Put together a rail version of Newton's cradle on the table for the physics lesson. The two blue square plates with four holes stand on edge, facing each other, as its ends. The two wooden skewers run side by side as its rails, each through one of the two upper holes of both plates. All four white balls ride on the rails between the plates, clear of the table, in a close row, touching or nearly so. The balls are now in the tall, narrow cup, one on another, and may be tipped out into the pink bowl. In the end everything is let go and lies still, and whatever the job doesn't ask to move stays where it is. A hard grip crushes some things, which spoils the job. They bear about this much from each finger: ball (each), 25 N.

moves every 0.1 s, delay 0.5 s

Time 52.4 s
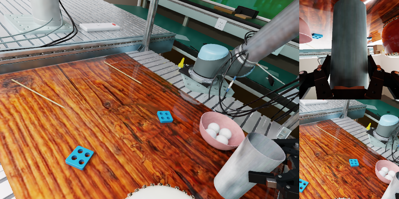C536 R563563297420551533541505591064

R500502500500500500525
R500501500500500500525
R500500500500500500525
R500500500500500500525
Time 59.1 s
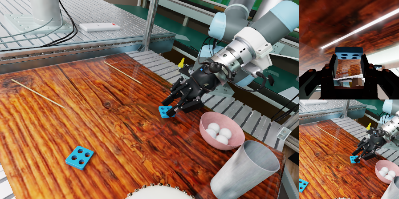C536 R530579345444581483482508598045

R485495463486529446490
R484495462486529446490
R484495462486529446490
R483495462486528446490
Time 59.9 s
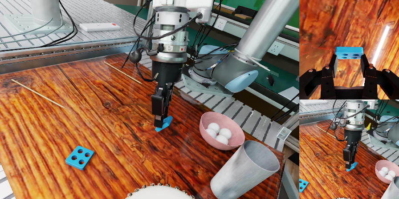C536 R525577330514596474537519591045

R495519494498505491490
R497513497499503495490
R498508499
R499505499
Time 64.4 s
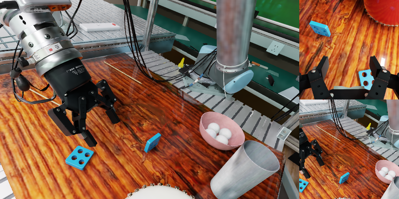C536 R491575309563572471541501591075

R497504499
R499503500
R500503500
R500502500
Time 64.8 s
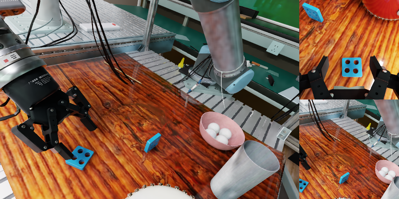C536 R482578304567571479529501596075

hold
hold
hold
hold
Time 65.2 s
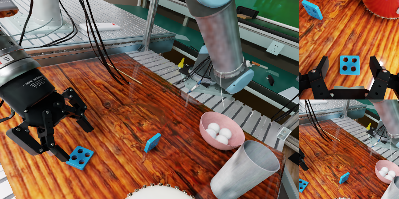C536 R481578304567571480528501596075

hold
hold
R500506499500500500489
R501511499501500500489
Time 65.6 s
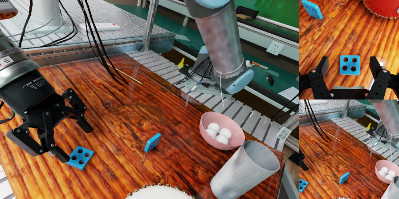C536 R481579304568571480527500596075

R501519499501500500489
R501526499
R501525500500500500493
R500522500
R500515500
R500509500
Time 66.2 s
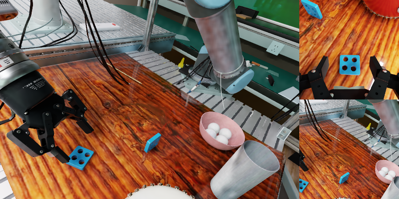C536 R481580304568571480528500596073

R500505500
R500503500
hold
hold
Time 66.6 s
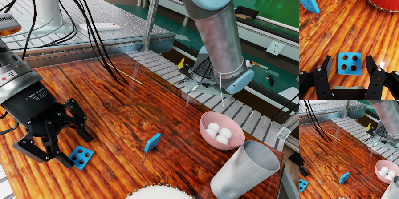C536 R481585303568571481528500596064

hold
R500499500500500500470
R500499500500500500470
R500499500500500500470
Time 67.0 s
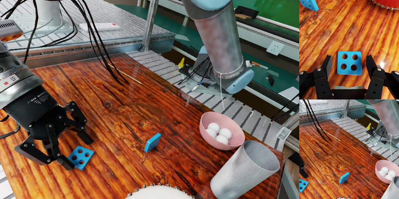C536 R481587303568571480528500596064

hold
R500499500500500500477
R500499500500500500489
R500492500500500500489
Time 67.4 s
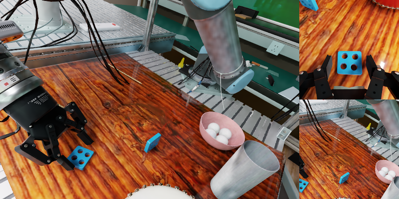C536 R481587303568571480528500596064

R500485500500500500489
R501471506503501505490
R502459511506503511490
R505463524513506522490
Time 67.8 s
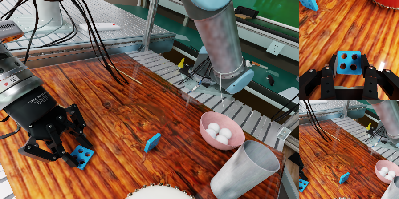C536 R481587303568571480528500596045

R508473533518508532490
R510484542523511539490
R511492547525512544490
R511495550526513547490
R511497551526513548490
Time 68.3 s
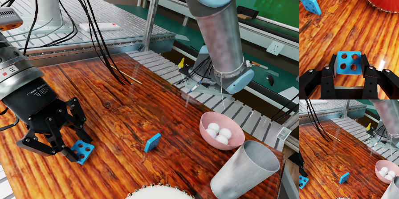C536 R481582305565573481529499596045

R511497552526513549490
R511496552526513549490
R511495552526513549490
R511494552526513549490
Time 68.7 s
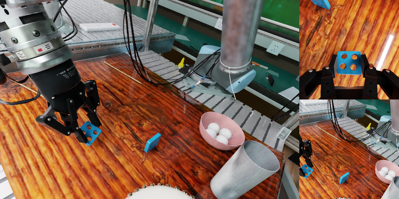C536 R483577314540591492537492593045

R511494551526513549490
R511493551525512549490
R509503542521510542490
R507512534517508535490
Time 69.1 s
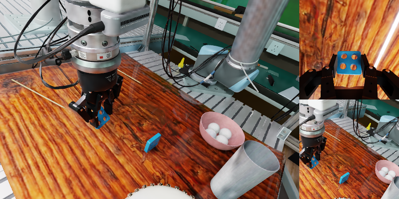C536 R486577326501599513550488586045

R505518522511505524490
R503523514507503515490
R502518507504501508490
R501513504502501504490
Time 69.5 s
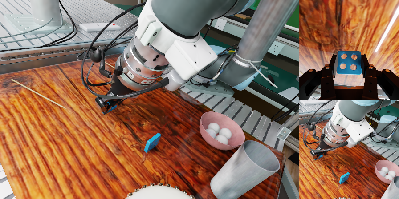C536 R489577339466587536563492577045

R501507502
R501504501
hold
hold
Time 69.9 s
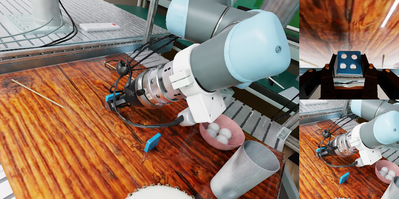C536 R490581346450572547568499573045

hold
hold
hold
hold
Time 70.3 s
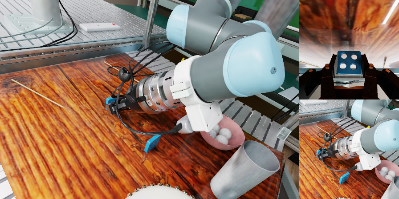C536 R491583347449571548569500573045

hold
R499503498
R499507497501500499490
R499508497
R499508497
R500506498
R500504498
R500502499
hold
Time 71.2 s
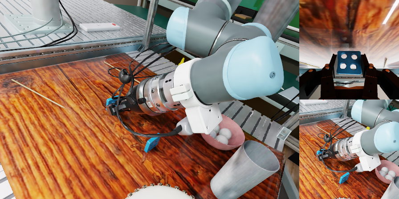C536 R491584346448570549569500573045

R500500499499500500521
R500500499499500500521
R500500499499500500521
R500500500500500500521
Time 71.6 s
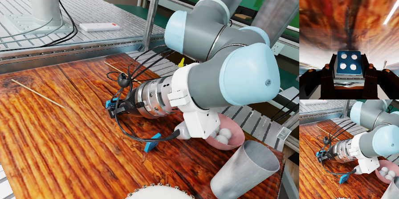C536 R491586346449570549569499573045

R500500500500500500520
hold
hold
hold
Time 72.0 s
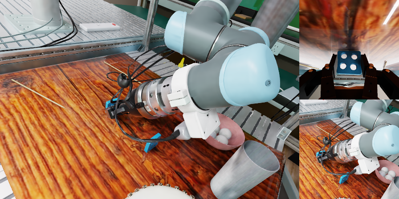C536 R490586346449570549569499573045

R502491499
R504484497
R507462496499500499460
R510443496498500498460
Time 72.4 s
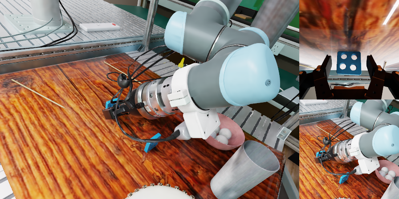C536 R491586346449571549569499573066

R501451521493498492460
R492465546489497488490
R481483570486496483461
R475497585484495481476
R471504592483495480492
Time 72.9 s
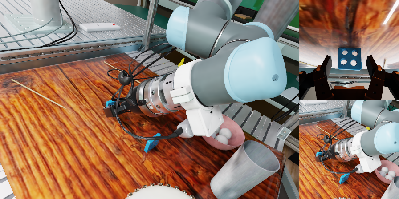C536 R491582345449571549569499573066

R470508595482494480494
R469509596482494480500
R469510597481494480500
R468509597481494480500
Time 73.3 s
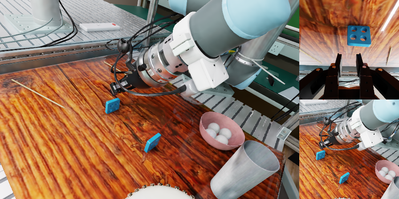C536 R490573354455578543567498574027

R468509598481494480500
R468509598482494480500
R468508597482495481500
R472514586484495483500
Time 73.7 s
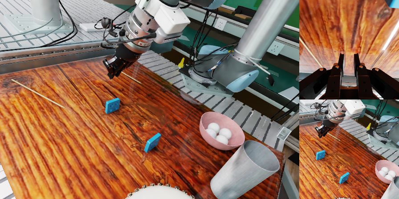C536 R483575377469590530564496577020

R476520575486496485500
R483524553490497490500
R489526533493498494500
R494520518496499497500
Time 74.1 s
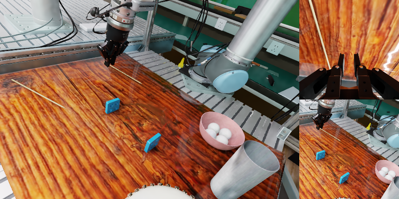C536 R475577401485598514559497581020

R497514509
R499508504
R499505502
R500503500
